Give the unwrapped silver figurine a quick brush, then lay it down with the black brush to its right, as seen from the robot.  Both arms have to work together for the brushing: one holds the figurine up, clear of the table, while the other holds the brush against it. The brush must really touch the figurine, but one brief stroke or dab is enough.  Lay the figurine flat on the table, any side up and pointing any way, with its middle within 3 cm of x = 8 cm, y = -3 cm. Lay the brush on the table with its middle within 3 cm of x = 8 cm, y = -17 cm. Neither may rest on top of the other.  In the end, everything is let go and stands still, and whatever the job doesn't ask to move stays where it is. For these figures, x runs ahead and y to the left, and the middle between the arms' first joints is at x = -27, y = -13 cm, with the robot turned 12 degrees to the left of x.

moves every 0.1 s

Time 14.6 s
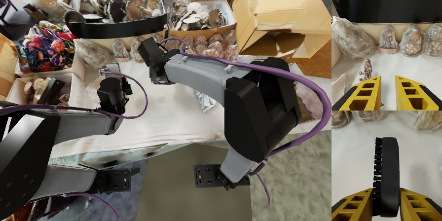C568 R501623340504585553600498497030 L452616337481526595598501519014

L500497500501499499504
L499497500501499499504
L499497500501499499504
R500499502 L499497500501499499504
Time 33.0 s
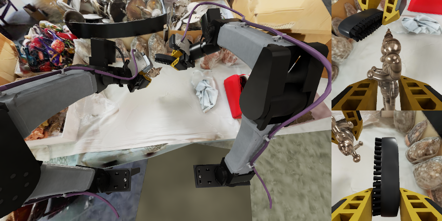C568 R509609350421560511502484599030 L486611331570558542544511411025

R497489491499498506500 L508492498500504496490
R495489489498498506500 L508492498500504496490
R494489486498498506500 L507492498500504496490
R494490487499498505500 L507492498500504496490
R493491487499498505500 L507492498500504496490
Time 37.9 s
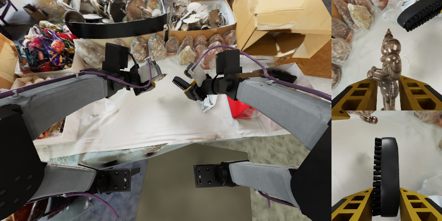C568 R527620323447575539560501580030 L490618331559566546537528411025

R504507493496527495500 L495507497512498516490
R505507493496528495500 L494505498513498515490
R506507492496528495500 L494505498513498515490
R507513493496528496500 L493504498513498516490
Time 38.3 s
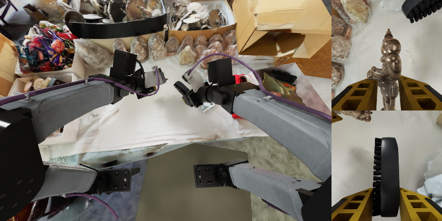C568 R527623317461581544576502564030 L490622330550570550532539414025

R507519493496527496500 L494503499513498516490
R507528498498521497500 L493504500513498515490
R505528504502514498500 L492506500512498514490
R504523510504509499500 L491505500511498511490
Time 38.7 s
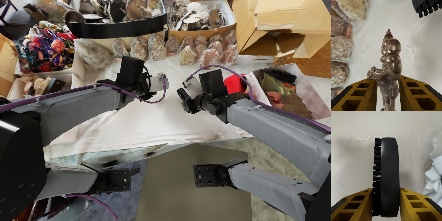C568 R529631313471585544586503551030 L490625330541572556526550417025

R501521511505506500500 L492509500509498509490
R499518511505504500500 L493512500507498507490
R498517510505503500500 L494515500506498506490
R498512510505502500500 L494515499504498505490
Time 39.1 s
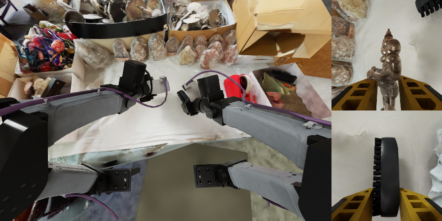C568 R529637314472585546588503548030 L490627330538570560524556420025

R498509509505502500500 L494516498502498505490
R498508508504501500500 L494515497502498504490
R498510507503501499500 L494515497502499503490
R499511505503501499500 L494517496501499503490
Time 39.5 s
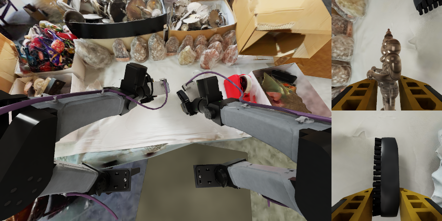C568 R529638315472584547588502548030 L490630331537570561523557421025

R499512504503501499500 L494517496501499503490
R499510504503501499500 L494514496501499503490
R499508505503502499500 L494511496501499503490
R499505505503501499500 L494509496501499503490
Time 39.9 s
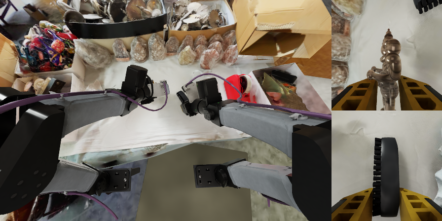C568 R529640315472584547588502548030 L490631331538570561523557421025

R499505505 L494508496501499503490
R499505504 L494509495501499503490
R499505504 L494509495500499504490
R499505504 L494509495500499504490
